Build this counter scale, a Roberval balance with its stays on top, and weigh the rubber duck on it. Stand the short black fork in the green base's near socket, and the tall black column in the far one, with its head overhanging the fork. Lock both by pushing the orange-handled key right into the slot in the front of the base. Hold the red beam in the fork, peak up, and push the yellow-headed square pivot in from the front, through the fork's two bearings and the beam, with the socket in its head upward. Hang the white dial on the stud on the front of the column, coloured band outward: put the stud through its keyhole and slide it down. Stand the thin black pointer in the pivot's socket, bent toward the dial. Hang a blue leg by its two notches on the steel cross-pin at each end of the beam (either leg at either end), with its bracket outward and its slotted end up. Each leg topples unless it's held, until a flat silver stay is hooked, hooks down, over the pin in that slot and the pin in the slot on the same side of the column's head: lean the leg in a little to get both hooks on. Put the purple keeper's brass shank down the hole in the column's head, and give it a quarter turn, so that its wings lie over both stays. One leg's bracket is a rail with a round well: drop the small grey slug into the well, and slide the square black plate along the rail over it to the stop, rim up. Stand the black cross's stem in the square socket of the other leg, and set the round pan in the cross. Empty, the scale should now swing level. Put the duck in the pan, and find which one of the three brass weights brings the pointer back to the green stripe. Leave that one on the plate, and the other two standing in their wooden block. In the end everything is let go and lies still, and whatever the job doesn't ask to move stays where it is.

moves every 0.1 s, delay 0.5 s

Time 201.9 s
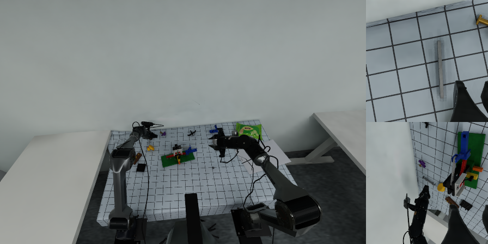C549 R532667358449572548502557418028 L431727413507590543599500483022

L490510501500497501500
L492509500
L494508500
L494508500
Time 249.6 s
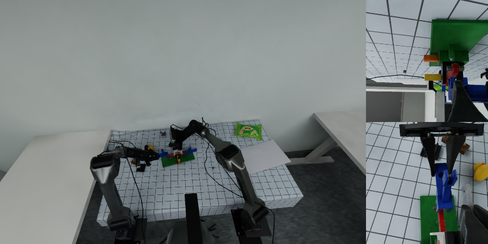C549 R473698375429570490482496598005 L451720367574564521475498597024

R499496499
R499496500
R500497500
R500498500
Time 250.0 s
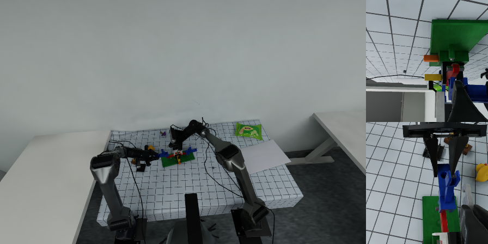C549 R473698373429570488481497598005 L451720367574564521475498597024

hold
hold
hold
hold
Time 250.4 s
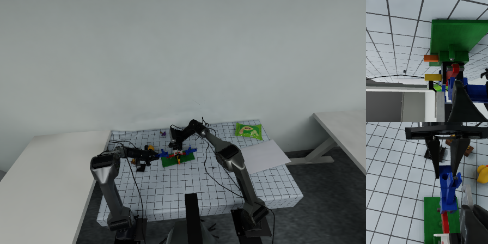C549 R473697373429569488480497598005 L451720367574564521475498597024

L500501499
L501502499
R498502499500499500496 L500504499499501500490
R496504498 L500505499
R495505498 L500505499
R494507499500498500496 L500504500499500500490
R494509500 L500504500499500500490
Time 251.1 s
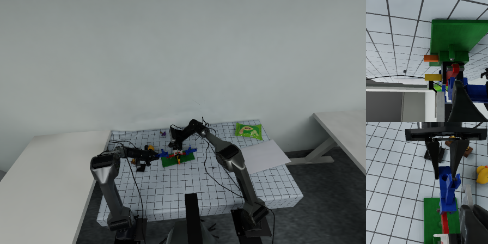C549 R473697373429569488481497598005 L451720367574564521475497597024

R495510500 L500504501
R495510499500498500496 L500504501498499500490
R494510499 L500504501
R494510500 L500504501499499501490
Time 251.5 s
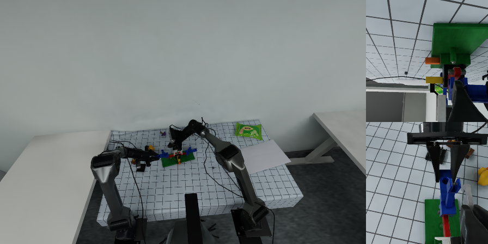C549 R471697372429569487479497598005 L451722366574564519476499597024

R494510500500498501496 L500504500498499503490
R493510501 L499504501498499506490
R494510501 L499504502498499506490
R496508501 L498502502499498505490
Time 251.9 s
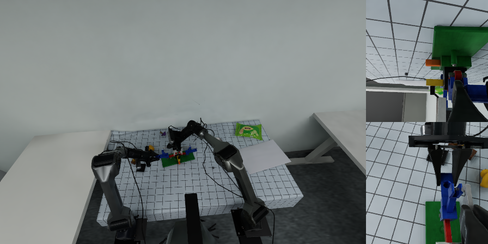C549 R470698372429569486478498598005 L451723366574564519476500597024

R498506502 L498500502500498503490
R499505503 L499499502
R500505503 L499499502
R500505503 L499499502
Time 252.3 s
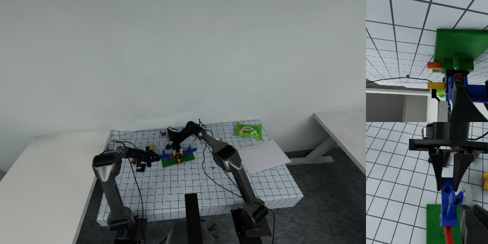C549 R468700371429568484477498597005 L451725366572567516477501597024

R500504503 L499499501
R500502502
hold
hold
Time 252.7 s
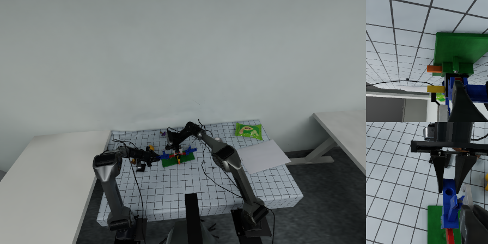C549 R467701371429568484476498597005 L451725366571568517476501597024

hold
hold
hold
hold
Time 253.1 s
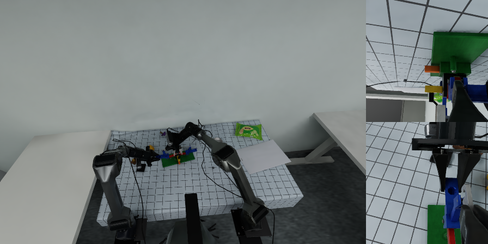C549 R467702371429568483476498597005 L451725367570569518475500597024

hold
R500501501
R500502502 L500499501
R500502502
R500502501
R500504500
R500506500499500499496
R500507500
